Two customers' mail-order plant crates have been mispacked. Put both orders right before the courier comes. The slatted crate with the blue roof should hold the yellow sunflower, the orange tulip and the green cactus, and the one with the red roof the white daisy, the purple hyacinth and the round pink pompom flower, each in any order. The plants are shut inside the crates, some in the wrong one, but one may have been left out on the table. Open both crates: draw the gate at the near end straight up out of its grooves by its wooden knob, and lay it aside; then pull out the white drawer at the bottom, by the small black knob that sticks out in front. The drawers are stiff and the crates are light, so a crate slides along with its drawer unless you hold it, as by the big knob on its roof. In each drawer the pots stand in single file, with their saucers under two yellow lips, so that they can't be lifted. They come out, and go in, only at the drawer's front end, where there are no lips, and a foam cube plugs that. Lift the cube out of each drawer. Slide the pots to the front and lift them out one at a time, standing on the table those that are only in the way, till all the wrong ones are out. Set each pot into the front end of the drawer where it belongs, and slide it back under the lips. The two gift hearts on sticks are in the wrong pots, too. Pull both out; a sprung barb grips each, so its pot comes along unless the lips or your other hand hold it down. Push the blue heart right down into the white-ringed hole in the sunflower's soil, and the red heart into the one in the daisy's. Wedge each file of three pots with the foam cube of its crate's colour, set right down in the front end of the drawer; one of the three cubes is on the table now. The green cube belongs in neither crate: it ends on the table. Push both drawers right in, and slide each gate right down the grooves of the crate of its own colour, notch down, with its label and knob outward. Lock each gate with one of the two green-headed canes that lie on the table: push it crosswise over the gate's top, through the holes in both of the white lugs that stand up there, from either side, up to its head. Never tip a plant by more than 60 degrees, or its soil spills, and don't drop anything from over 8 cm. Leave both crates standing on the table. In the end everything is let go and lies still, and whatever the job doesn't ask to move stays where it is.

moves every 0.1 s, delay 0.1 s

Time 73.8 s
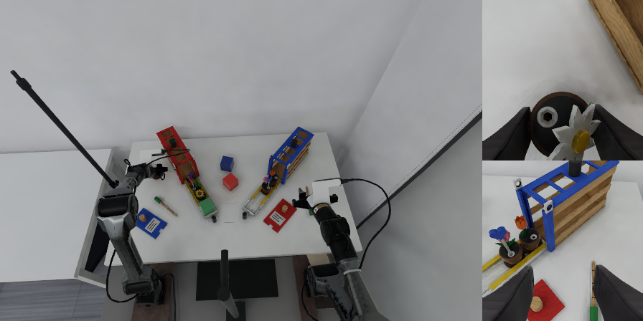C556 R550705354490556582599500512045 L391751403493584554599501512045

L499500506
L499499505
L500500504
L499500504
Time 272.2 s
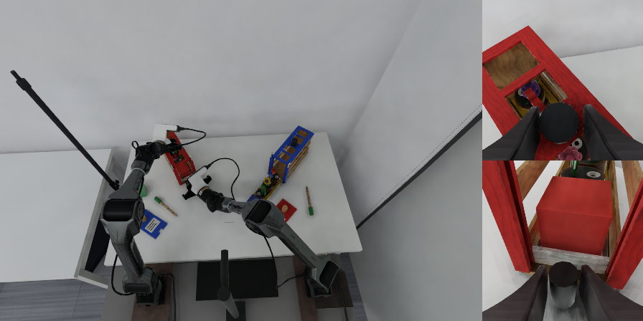C556 R431756393438542566573500568033 L416720419509570570599500488042

R501490503 L496501504502498500508
R499489502 L492500506502497500500
R499490501 L493499506502498500500
R499490501 L494500505
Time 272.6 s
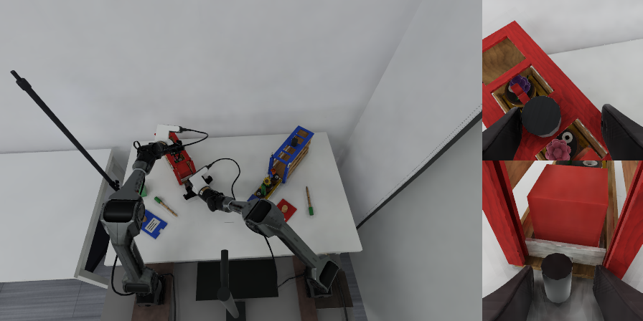C556 R432757394439544566573501568045 L418720418510571570599499487060

R499491501 L495500504
R499494501 L497501503
R504492493 L499500502
R509488486
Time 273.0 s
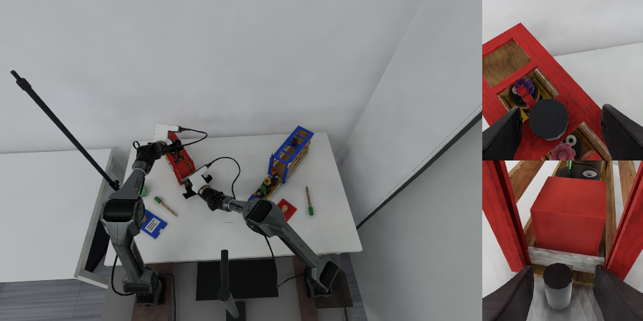C556 R432755394438543566573501568045 L416720419509570570599499488060

R521475482
R530466482500501500500
R541455483499502500500 L499491495
R551450486498503500500 L499483490
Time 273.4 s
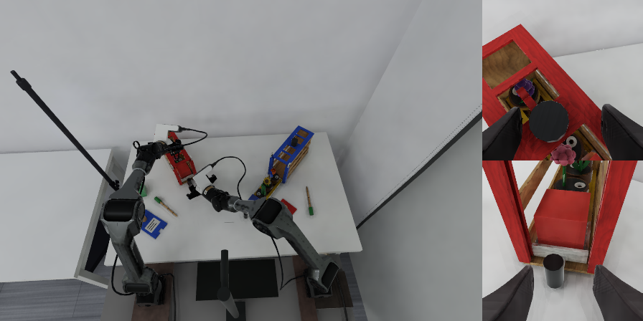C556 R439745389438543566573501568045 L416720419509570571599499488060

R561455491497505499500 L509472477503502500500
R567463494495505498500 L519463466507503500500
R571476505493507497500 L533466452512506499500
R573486515491509496500 L545472444516508499500
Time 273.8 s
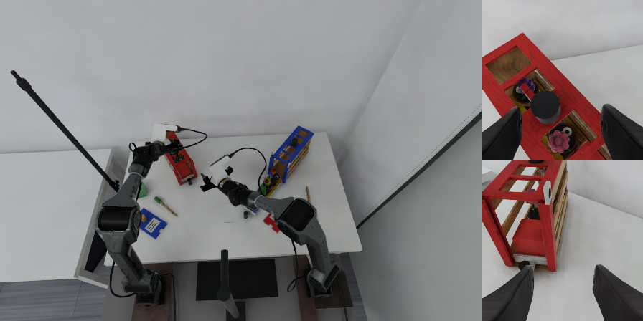C556 R459725388441543569577503564045 L419711413510567574599501486060

R572496528490512495500 L547480436518510498500
R571503535489513494500 L545485433519511497500
R571506536489513494500 L543498433518513497500
R571505535489514495500 L544508434517515496500
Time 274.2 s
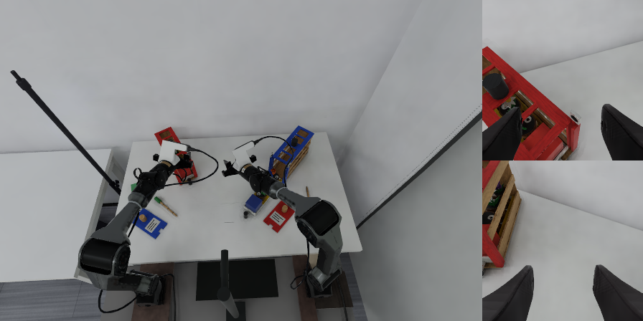C556 R484717398453550573585504553045 L435703392520550584597505474060

R573503531489515496500 L548525440513517495500
R574503527489515496500 L552536446510520495500
R576505521489516496500 L556546455506521497500
R577505517489516496500 L557552460502521498500
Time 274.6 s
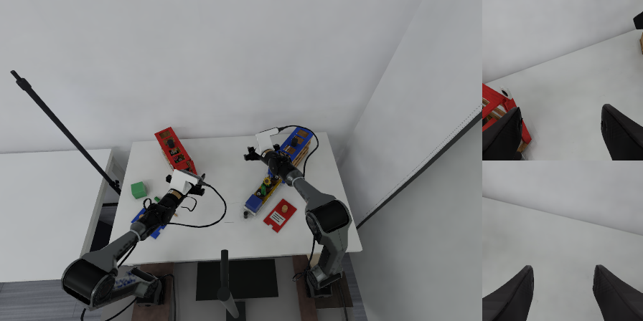C556 R508713410468557575593504537045 L451709373538536585590506457060

R578505511489516496500 L557559465499520499500
R577505507488516497500 L555565466496519501500
R568506502489515497500 L551565462494519502500
R558508499490513498500 L547564458494519502500
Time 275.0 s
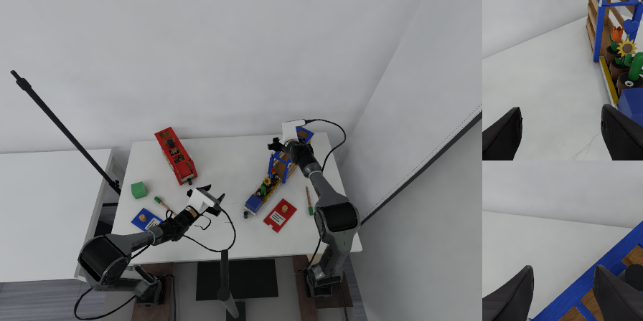C556 R535709415485564575598501519045 L469725362556535575579505438060

R541511498491510499500 L538556458494517501500
R529513498492507500500 L530549459494516501500
R514515499494503501500 L519536467495512500500
R504516500495501501500 L513528473496509500500
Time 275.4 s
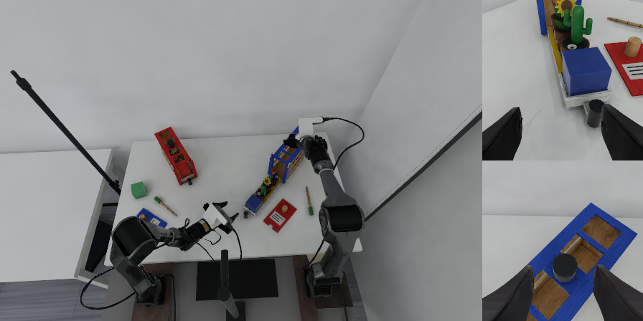C556 R550707414495568574600500507045 L482741351568540561566502425060

R499516501495500501500 L506519482497505500500
R497517501495500501500 L502514488497503501500
R497518501495500501500 L499511492498501501500
R497517502495500501500 L498510493
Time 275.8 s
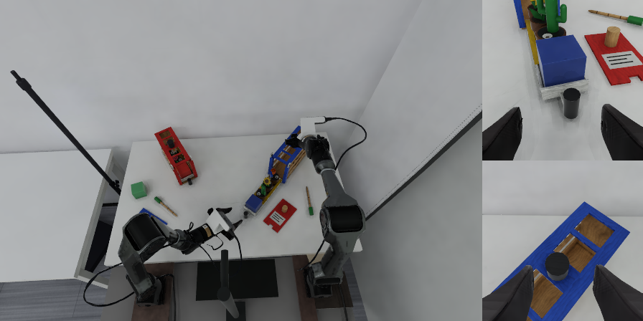C556 R551707414496568573600499506045 L485744347572540557562501421060

R497516502496500501500 L498510493
R497514501496500501500 L497510494
R497510501 L497508495
R497505500 L498505497
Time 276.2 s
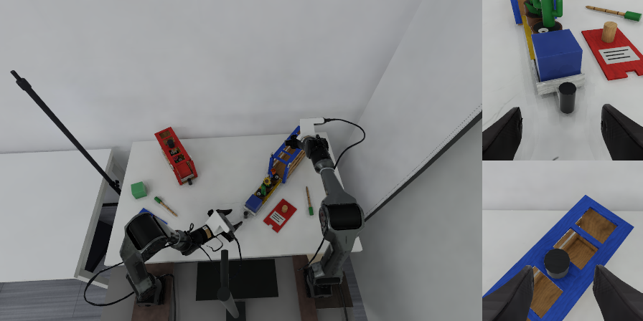C556 R551710414496570571600500506045 L485746346572541556561501421060

R498502500 L499502499
hold
hold
hold
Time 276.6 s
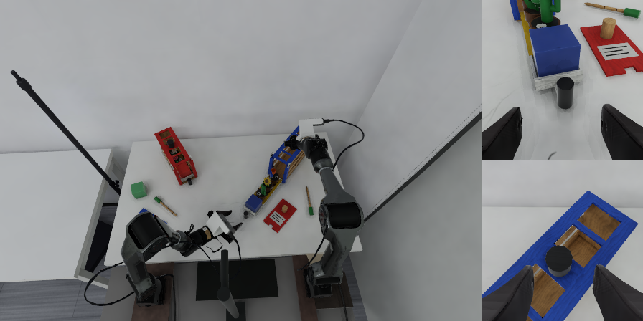C556 R550711414496571570600500506045 L485747345572541556561500421060

R497509506501499500516 L508506504499499500486
R495518512501499500515 L517511507499498500486
R495523516501499500508 L527513515500498499492
R496524516 L532512521
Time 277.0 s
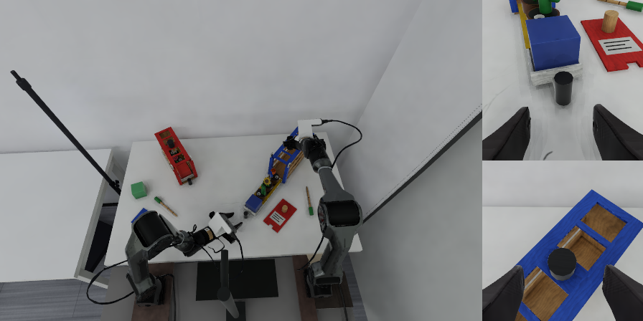C556 R549714416495571570600500507059 L487750346571543556562499422047

R498520515 L528508522502498498500
R499515514 L523505520
R500506510 L514500513
R500499507 L509497507
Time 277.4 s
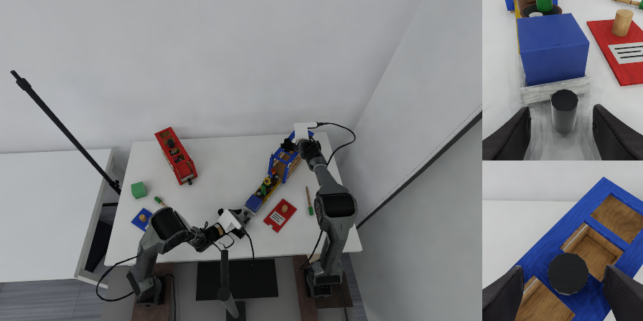C556 R548723420495572569600500507060 L494755352570542557564499423046

R500494504 L505495504
R500495503 L504494504
R500495502 L504494504
R500494502 L504494504
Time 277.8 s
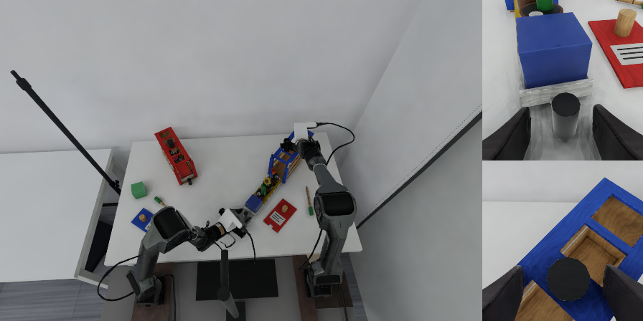C556 R548723421495572569600500507060 L495756353570542558564499423046

R500495502 L503494503
R500496501 L502495502
R500497501 L501496501
R500497500 L501496501
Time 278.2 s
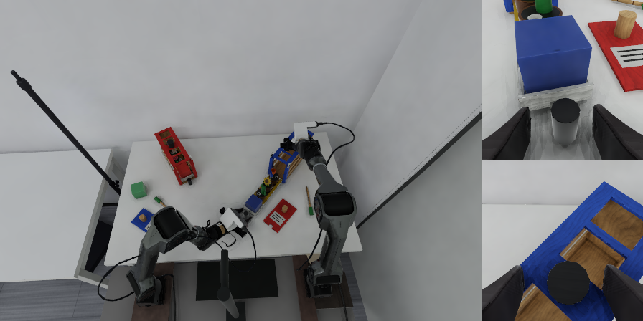C556 R548722421495571570600500507060 L496755353570542558564500423046

R500498500 L501496501
L501497501
hold
hold
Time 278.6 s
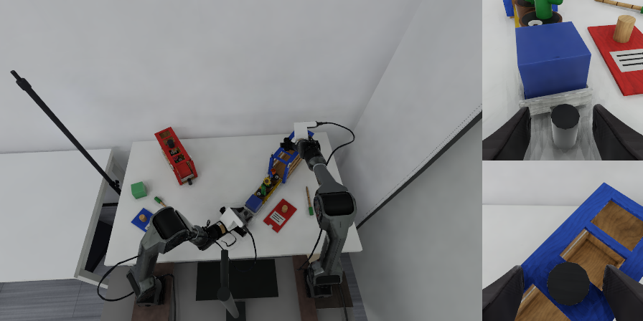C556 R548722421495571570600500507060 L496754354570541558564500423046

hold
hold
R500499500500500500460 L500500500500500500460
R500499500500500500460 L500500500500500500460
R500499500500500500460 L500500500500500500469
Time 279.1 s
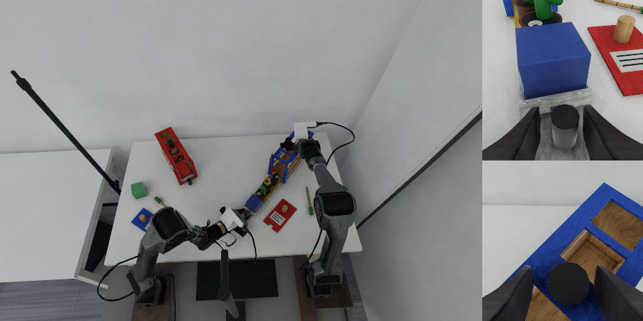C556 R548722422495571570600500507036 L496754354570541558564500423025

R500500499500499500474 L500500500500500501483
R500499499500499500474 L500500500500500501483
R499500499500499500474 L500500500500500500483
hold
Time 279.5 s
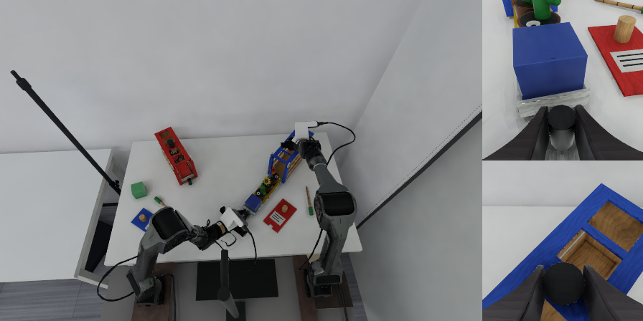C556 R549722422495571570600500507027 L496754354570542558564500423019

hold
R499500499 L505500506
R499500498 L511500513
R498500498 L521499525
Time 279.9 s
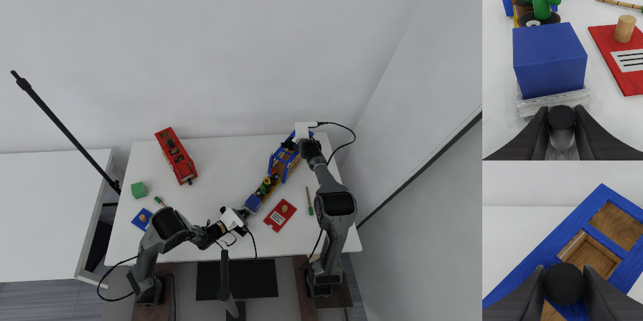C556 R549722422495571571600500507027 L496754354570542558564500423019

R498500497 L528498533
R497500497 L532497539
R496500496 L533497540
R496500496 L533497541
